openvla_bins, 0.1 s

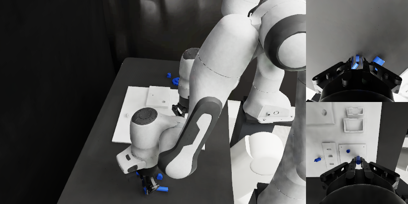R 141 82 1189, 0 77 64, 99 7 -9, 15. L -20 288 962, 1 77 64, -46 -57 68, 27. Camera 880, 0 -77 -64

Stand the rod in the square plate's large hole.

128 128 128 128 128 128 1 128 128 128 128 128 128 81
